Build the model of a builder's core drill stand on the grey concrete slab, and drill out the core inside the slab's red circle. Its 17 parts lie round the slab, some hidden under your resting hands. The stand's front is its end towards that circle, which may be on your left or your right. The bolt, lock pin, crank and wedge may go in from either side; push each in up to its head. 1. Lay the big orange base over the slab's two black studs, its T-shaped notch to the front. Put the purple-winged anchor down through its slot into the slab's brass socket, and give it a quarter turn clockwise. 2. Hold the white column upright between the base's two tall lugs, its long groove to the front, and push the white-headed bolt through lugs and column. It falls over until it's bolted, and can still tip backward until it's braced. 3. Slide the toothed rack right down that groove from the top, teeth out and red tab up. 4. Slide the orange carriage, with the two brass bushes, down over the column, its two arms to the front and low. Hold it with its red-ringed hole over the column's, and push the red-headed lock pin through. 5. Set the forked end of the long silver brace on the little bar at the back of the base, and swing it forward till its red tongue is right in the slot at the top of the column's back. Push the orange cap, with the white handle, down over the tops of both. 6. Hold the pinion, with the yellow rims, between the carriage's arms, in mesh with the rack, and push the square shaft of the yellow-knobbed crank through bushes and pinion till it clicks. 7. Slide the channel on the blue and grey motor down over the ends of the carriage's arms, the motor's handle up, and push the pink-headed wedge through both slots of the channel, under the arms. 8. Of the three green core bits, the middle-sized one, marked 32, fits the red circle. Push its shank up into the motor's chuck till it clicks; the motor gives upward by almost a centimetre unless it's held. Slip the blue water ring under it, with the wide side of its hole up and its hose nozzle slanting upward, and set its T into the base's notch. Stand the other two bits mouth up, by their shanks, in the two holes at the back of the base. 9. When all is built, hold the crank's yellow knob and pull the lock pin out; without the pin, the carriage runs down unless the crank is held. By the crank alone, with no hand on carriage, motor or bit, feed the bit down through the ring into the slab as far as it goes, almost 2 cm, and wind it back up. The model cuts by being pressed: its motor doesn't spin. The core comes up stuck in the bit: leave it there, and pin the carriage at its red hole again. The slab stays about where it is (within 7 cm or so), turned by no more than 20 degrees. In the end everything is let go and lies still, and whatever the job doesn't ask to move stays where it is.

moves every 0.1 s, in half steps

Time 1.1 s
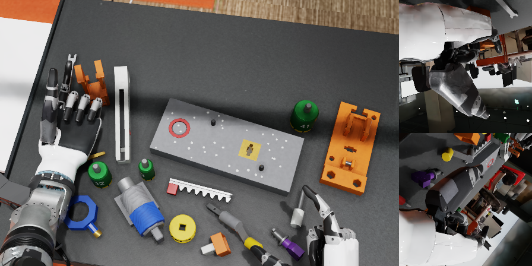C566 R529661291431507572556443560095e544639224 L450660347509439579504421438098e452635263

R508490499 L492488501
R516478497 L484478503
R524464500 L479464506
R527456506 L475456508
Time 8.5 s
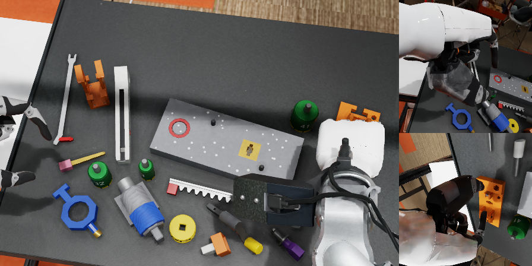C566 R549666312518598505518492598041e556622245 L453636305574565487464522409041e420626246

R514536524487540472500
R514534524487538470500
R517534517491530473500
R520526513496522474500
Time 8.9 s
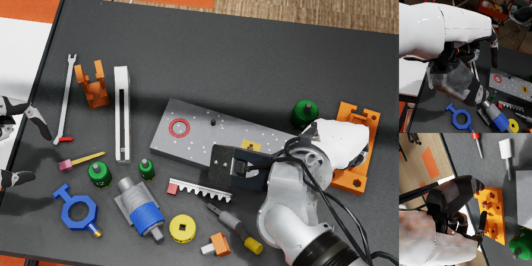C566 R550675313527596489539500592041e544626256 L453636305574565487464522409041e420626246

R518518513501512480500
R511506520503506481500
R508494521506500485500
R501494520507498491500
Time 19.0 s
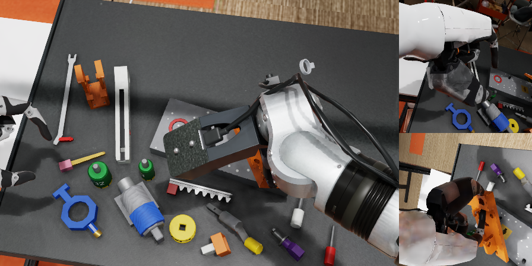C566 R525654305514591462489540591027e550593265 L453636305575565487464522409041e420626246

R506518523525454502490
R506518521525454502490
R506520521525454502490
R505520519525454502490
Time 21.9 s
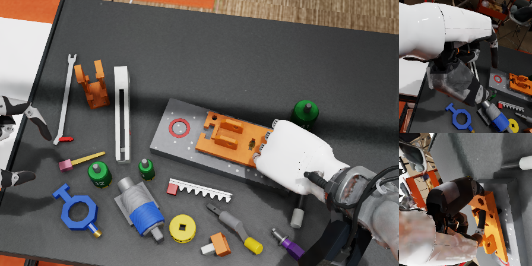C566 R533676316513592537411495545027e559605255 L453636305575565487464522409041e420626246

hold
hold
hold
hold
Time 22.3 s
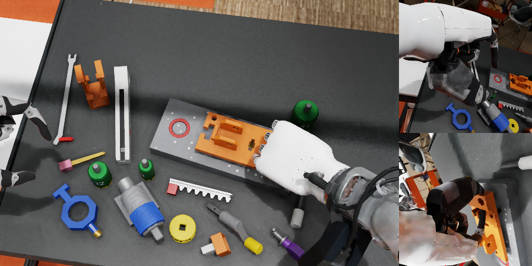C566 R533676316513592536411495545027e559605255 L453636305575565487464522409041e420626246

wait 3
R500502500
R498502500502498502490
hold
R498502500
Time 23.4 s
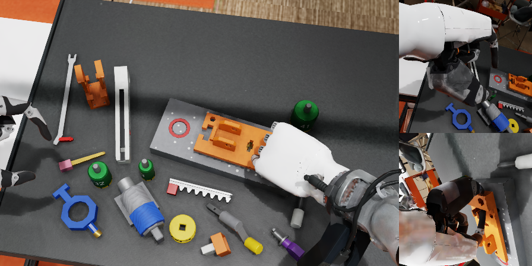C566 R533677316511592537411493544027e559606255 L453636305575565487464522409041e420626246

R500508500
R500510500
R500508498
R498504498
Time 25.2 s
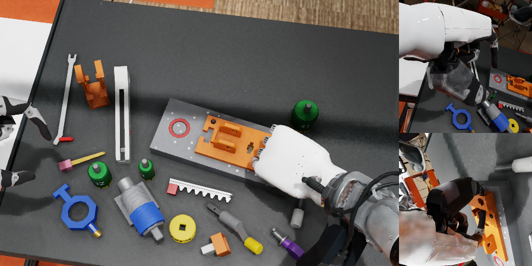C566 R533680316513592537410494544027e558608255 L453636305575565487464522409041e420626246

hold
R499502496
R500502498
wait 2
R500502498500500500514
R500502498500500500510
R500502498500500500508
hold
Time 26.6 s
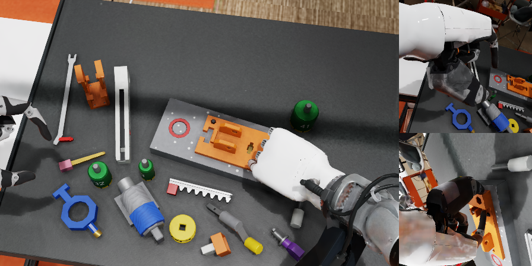C566 R533680315512592536410495544036e558607255 L453636305575565487464522409041e420626246

R503468493
R494456489
R487452494
R490462502
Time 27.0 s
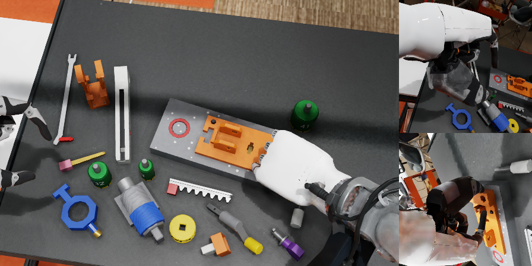C566 R533675312513593535410496544037e561603253 L453636305575565487464522409041e420626246

R493478507
R496486511
R500488512
R500488512
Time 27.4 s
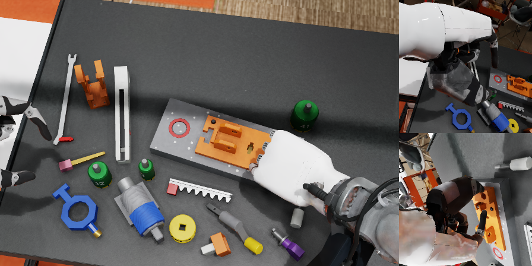C566 R532674312513593536410496543037e562603252 L453636305575565487464522409041e420626246

R500488512
R502490510
R501494506
R501496504
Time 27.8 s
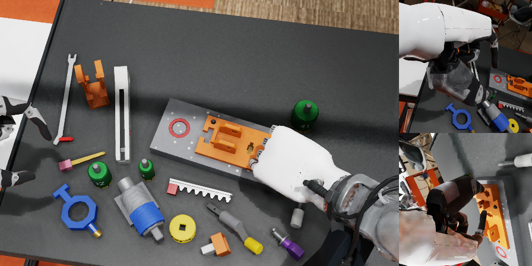C566 R532673313512592537410495544037e562602252 L453636305575565487464522409041e420626246

hold
hold
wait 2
R504494497502512510500
R510486496501524520500
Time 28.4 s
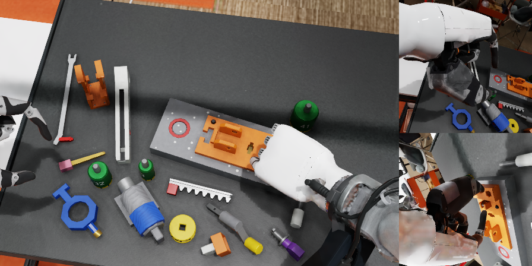C566 R533672313511592537412492547037e562602251 L453636305575565487464522409041e420626246

R510490488500534526500
R507498483497534529500
R504502477497536529490
R506502477497536529490
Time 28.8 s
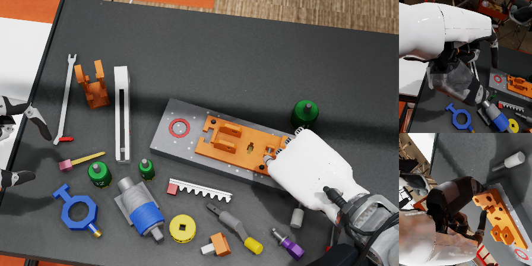C566 R535672310505594533427480565036e565603246 L453636305575565487464522409041e420626246

R504500477497536529500
R504500477495534529500
R504500475495534529500
R504502473495534529500
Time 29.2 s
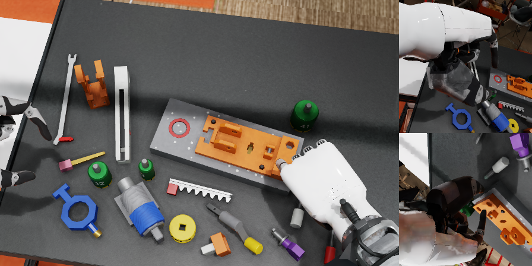C566 R537672306496595530447472580035e567604241 L453636305575565487464522409041e420626246

R504502473495536529500
R504502473494536527500
R504502473494536527500
R503502471494534527500
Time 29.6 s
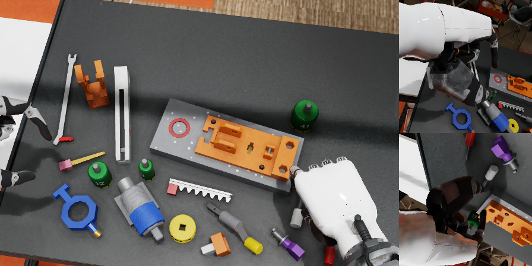C566 R538672301487595529471468590035e568605237 L453636305575565487464522409041e420626246

R501502471496534527500
R501502471494534527500
R501502471494534527500
R501502471495534529500
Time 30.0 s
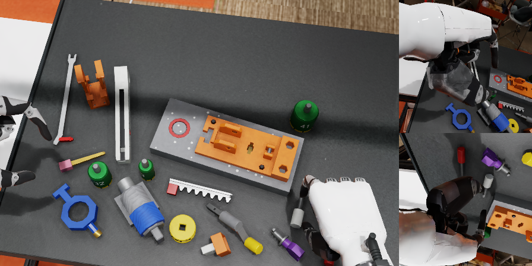C566 R540672297478593530497469595035e569605233 L453636305575565487464522409041e420626246

R501502469494536527500
R501500469494536527500
R501500469494534527500
R501502469494534527500
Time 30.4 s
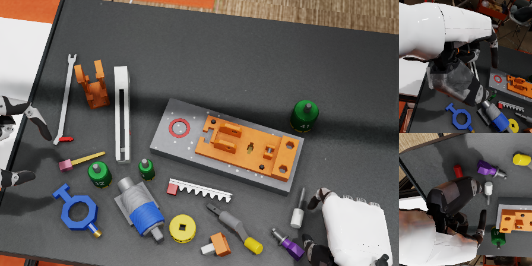C566 R541672293471590533523474594035e569606230 L453636305575565487464522409041e420626246

R499502470492534528500
R499502470492534528500
R499502468492534528500
R501502467494536527500
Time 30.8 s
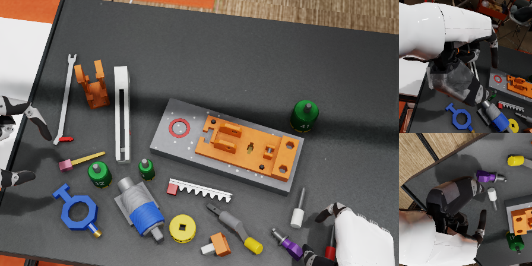C566 R542673288465586536546483587035e569606227 L453636305575565487464522409041e420626246

R499502470495536529500
R497502470495536529500
R497504472493534530500
R497508470493534530500
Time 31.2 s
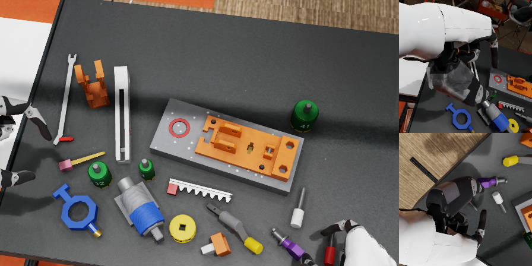C566 R543673284460581542566494575035e569607225 L453636305575565487464522409041e420626246

R494516475494532527500
R490522479496530525500
R489520486495522519500
R494520489496512511500
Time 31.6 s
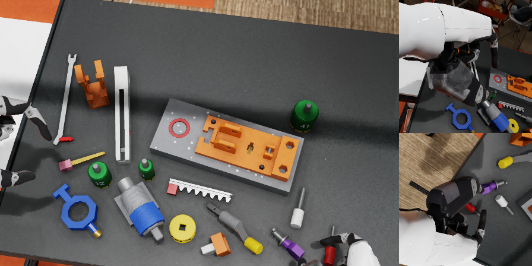C566 R542675283457577547578505563035e569610223 L453636305575565487464522409041e420626246

R492520491497504505500
R490522491
R489522492
R490520491
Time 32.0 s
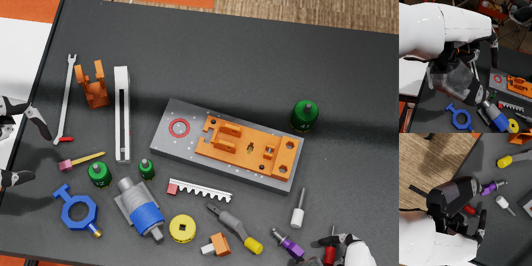C566 R542678283457576548579506561035e568612223 L453636305575565487464522409041e420626246

R490516489
R492510487
R490508487
R490508487
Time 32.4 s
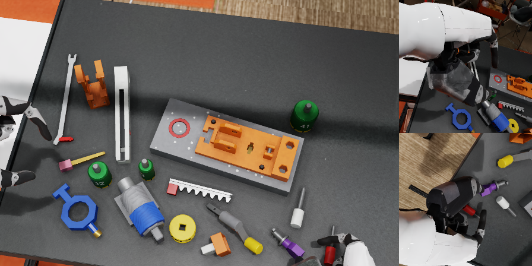C566 R542679284457577548579506561035e568613224 L453636305575565487464522409041e420626246

R490506487
R492506489
R494504491
R497502494
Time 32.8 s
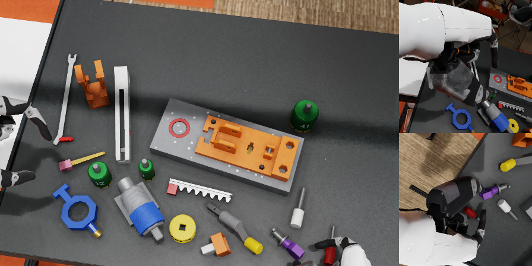C566 R541679282457577547578506562035e568613223 L453636305575565487464522409041e420626246

hold
hold
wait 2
R496512503
R493526505
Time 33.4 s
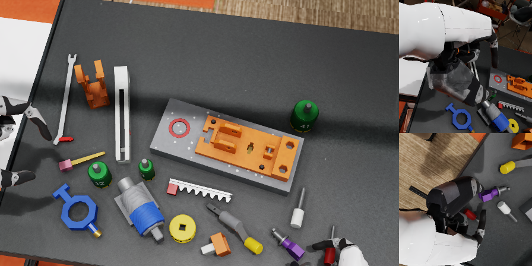C566 R540680282456577547578507562034e567614223 L453636305575565487464522409041e420626246

R493532509
R498526511
R498522511
R496522511
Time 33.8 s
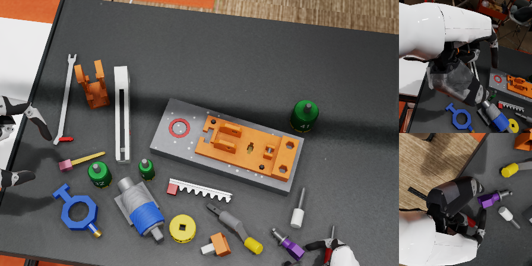C566 R538685283456577546578507562034e565618224 L453636305575565487464522409041e420626246

R496518511
R497512509
R501504506
R499500504
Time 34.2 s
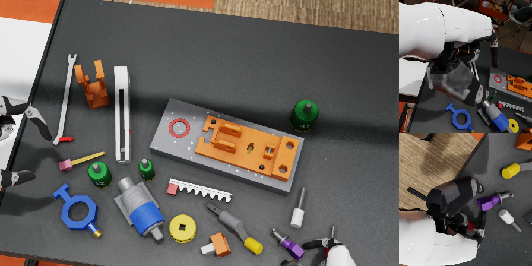C566 R538687284457577546578507562034e564620225 L453636305575565487464522409040e420626246

R497502507500500500484
R497504507500500500484
R497504507500500500478
R500504502500500500485
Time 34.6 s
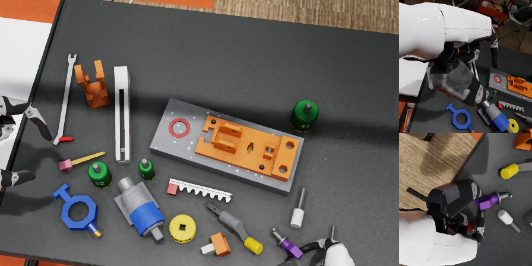C566 R538688284456577547578507562011e564621225 L453636305575565487464522409040e420626246

R498502502500500500494
R498500502500500500494
R500502502500500500494
R498484502
R500466500
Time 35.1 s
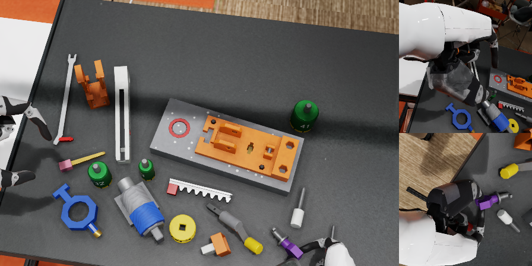C566 R538687284456577546578507562011e564620225 L453636305575565487464522409040e420626246

R498450500
R497444507
R497462507
R497480505
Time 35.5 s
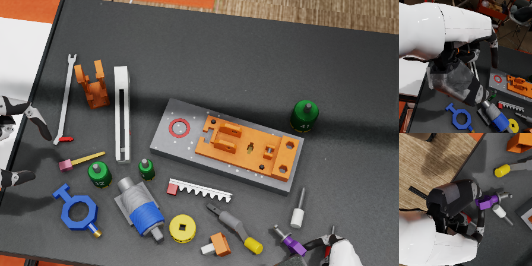C566 R537680284456577546578507562011e566616225 L453636305575565486464522409040e420626246

R499492506
R503492506
R503494506
R503494506
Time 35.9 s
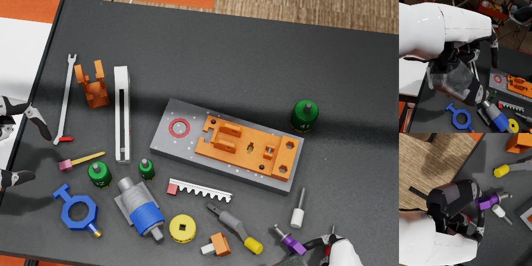C566 R537680284456577546578507562011e567616225 L453636305575565487464522409040e420626246

R501496504
R501496504
hold
hold
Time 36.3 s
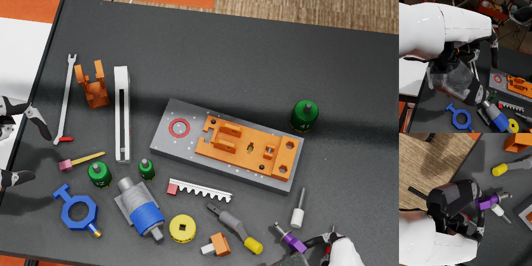C566 R537679285456577547578507562011e567616225 L453636305575565487464522409040e420626246

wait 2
R498492514505488493494
R497484529512476486494
R496482535515464479494
R494490527513460478494
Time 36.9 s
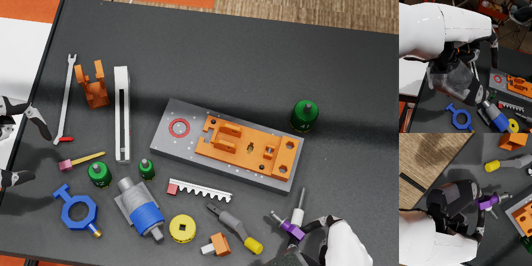C566 R537676290455577546569497572011e567614227 L453636305575565487464522409040e420626246

R494492525510460476494
R492492526511460478494
R492492526510460476494
R492492526510460476494
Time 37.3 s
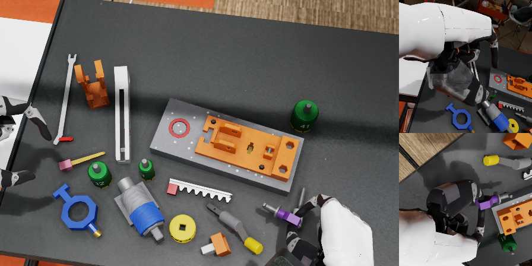C566 R535674295455580540549485586011e568612230 L453636305575565487464522409040e420626246

R492492526510460476494
R494492527510462474494
R494492527510462474494
R492490528510462474494
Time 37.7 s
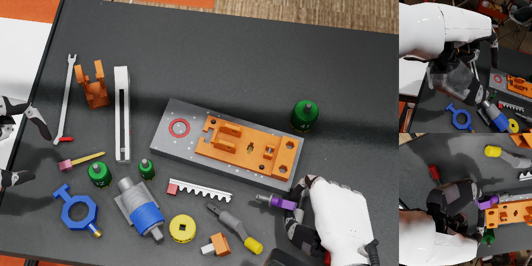C566 R534672300458583535526474593011e568610234 L453636305574565486464522409040e420626246

R492490526510462472494
R494490525510462472494
R496490527509464470494
R496490527509464470494
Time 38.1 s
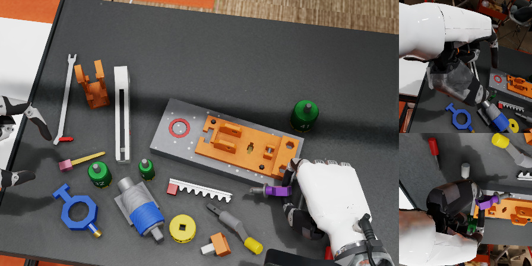C566 R532670305464588532500466594011e567608237 L453636305574565486464522409040e420626246

R495490529509464470494
R493490530509464470494
R493490530507464470494
R495488529507466468494
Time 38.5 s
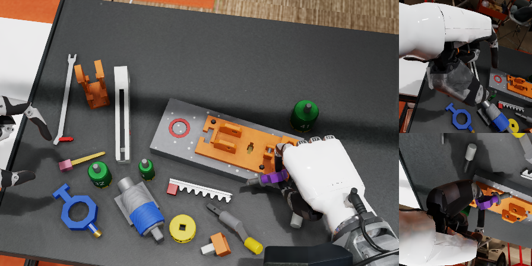C566 R530667310472591529474463589011e566606241 L453636305574565486464522409040e420626246

R495488529509468468494
R495488531509468466494
R497486533509468466494
R498484535509468466494
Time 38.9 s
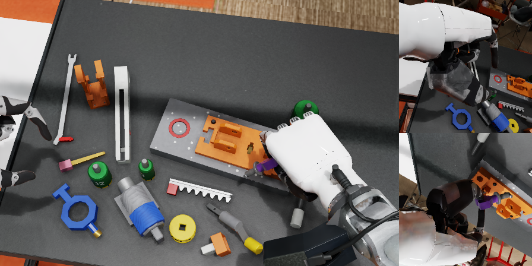C566 R528665314483594529450466580011e565604246 L453636305574565486464522409040e420626246

R497486533509470466494
R497486533509470466494
R497486533509472466494
R500484535508472464494
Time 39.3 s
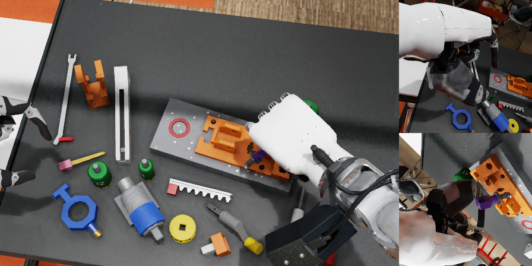C566 R526663319495595531429474566011e562602252 L453636305574565486464522409040e420626246

R498486535508474464494
R498486537510474464494
R500490536510474464494
R500492536510474464494
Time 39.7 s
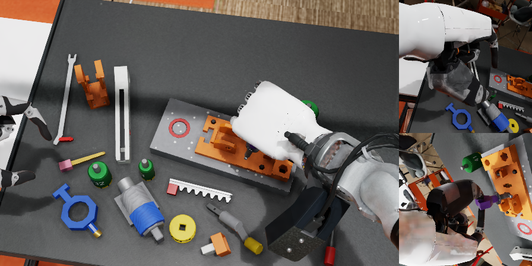C566 R523662323508593536414487550011e558600258 L453636305574565486464522409040e420626246

R502506534507478468494
R505514530506484477494
R506514525505490483494
R508504523506494487494
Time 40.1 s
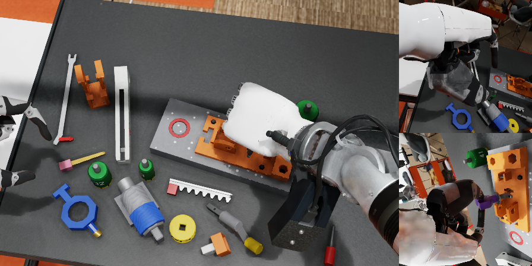C566 R522666326516591539408499540011e553601262 L453636305574565486464522409040e420626246

R506500521507498493494
R507500519506500497494
R507502517506502499494
R507506515504504497494
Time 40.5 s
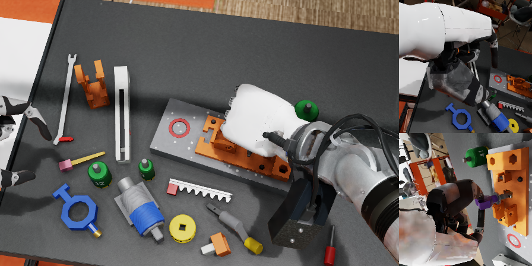C566 R522668327517590540407501538011e552602263 L453636305574565486464522409040e420626246

R506506513
R507498515
R509494515506504499494
R508492513
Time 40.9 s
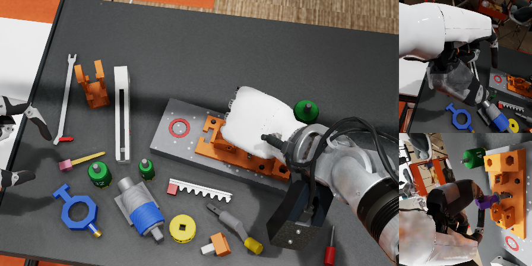C566 R523670327518590540408501539011e551603263 L453636305574565486464522409040e420626246

R504490513
R506490513
R506490513
R504490512
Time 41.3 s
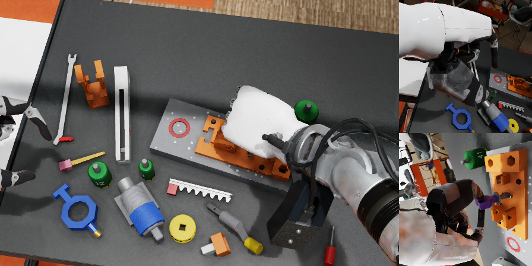C566 R523670327518590541408501539011e551603263 L453636305574565486464522409040e420626246

R501492508
R501494506
R501496504
R500498502
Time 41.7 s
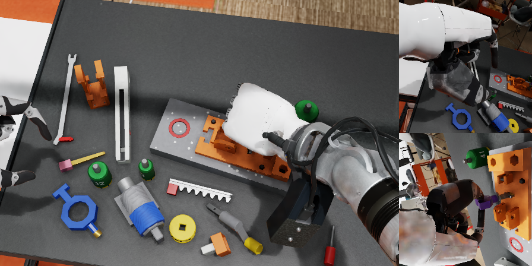C566 R523669328518589542408500540011e551603263 L453636305574565486464522409040e420626246

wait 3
R500498502
R500496502500498500494
R500500502
hold
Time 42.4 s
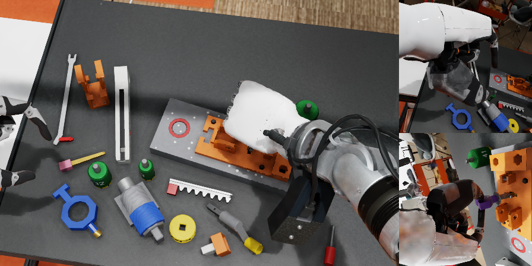C566 R523668329518589542408500539011e551603263 L453636305574565486464522409040e420626246

R500506498
R501510496
R501512496
R501514494
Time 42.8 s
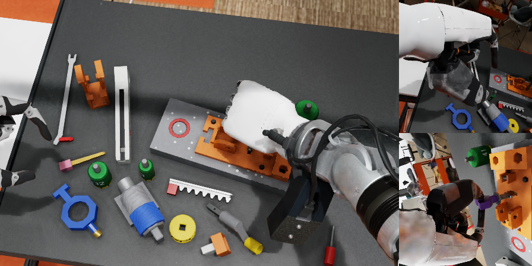C566 R523669329518589543408500539011e551603263 L453636305574565486464522409040e420626246

R501514494
R499510496
R495510497
R495508497
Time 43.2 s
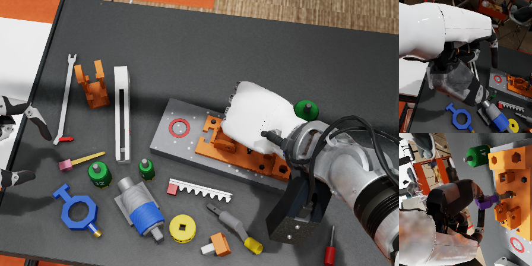C566 R523669329518589543408500539011e550604264 L453636305574565486464522409040e420626246

R495508497
R497506496
R501506496
R505506495
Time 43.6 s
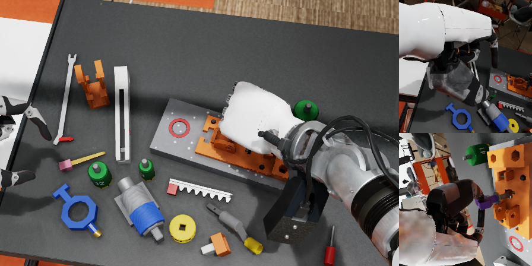C566 R522670329518589543408500538011e550604264 L453636305574565486464522409040e420626246

R507506495
R509508494
R510508496
R508508497
R506508497
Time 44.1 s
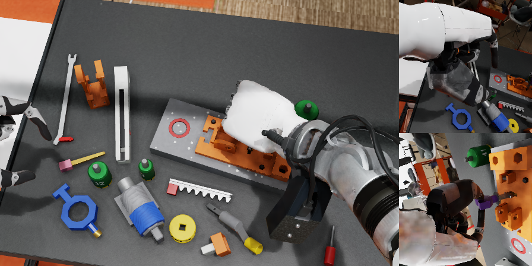C566 R523669330518588543408500539011e550604264 L453636305574565486464522409040e420626246

R500508498
R498508500
R500508500
R499508496502498498494
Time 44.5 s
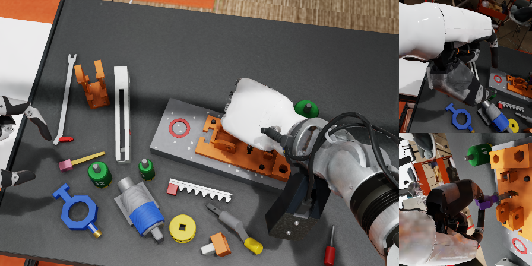C566 R523670331518588543408500539011e549604264 L453636305574565486464522409040e420626246

R498510490506498497494
R498510488510498496494
R498510488512500496494
R498512486511500494494
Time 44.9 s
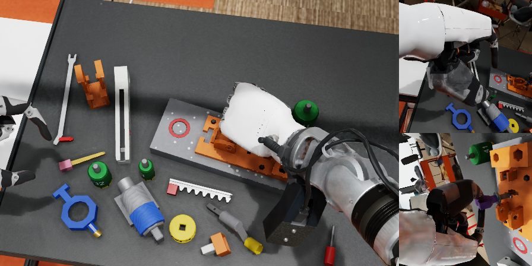C566 R522669330519585549408498539011e551605263 L453636305574565486464522409040e420626246

R500512486511500494494
R499512484509500494494
R499514484509500494494
R499514484509500494494
